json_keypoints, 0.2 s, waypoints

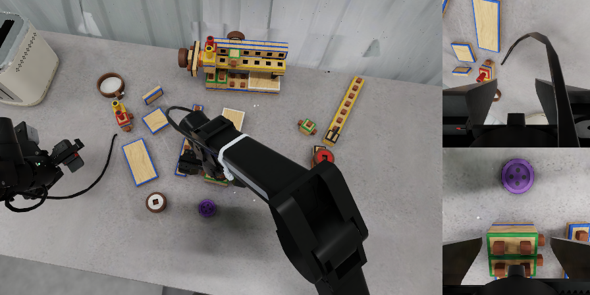R 337 30 47, 1 1 -100, 16 99 1, 91. L 293 335 181, 40 -2 -92, -57 78 -27, 50. Camera 134 1 757, 37 3 -93, 8 -100 0
{"right": {"points": [336.3, 29.6, 166.8, 328.3, -24.7, 46.4, 345.9, 85.0, 47.1]}, "left": {"points": [244.3, 337.1, 290.6, 272.8, 361.9, 171.4, 312.6, 307.6, 190.1]}}

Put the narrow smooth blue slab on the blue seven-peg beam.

{"right": {"points": [367.3, -97.4, 246.0, 352.9, -137.6, 120.5, 400.3, -36.4, 133.0]}, "left": {"points": [406.7, 341.3, 268.2, 458.8, 347.3, 156.1, 450.3, 288.0, 165.4]}}
